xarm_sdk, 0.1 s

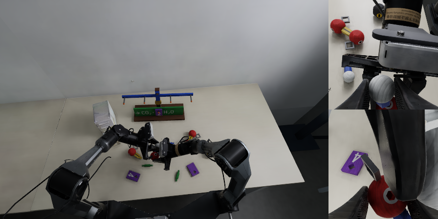R 227 18 97, 7 83 -55, 99 -10 -3, 45. L 248 5 181, -4 -72 -69, -99 -5 11, 29. Camera -87 -25 983, 56 -3 -83, -9 -100 -3
right.set_servo_cartesian([227.2, 17.7, 96.8, -176.9, -56.6, 81.5])
right.set_gripper_position(383)
left.set_servo_cartesian([247.8, 4.9, 180.6, 171.1, -45.6, -80.8])
left.set_gripper_position(245)

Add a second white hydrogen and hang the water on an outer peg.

right.set_servo_cartesian([229.1, 21.6, 103.6, -178.3, -58.7, 83.9])
right.set_gripper_position(0)
left.set_servo_cartesian([243.6, 2.6, 174.7, 171.0, -46.0, -80.8])
left.set_gripper_position(0)
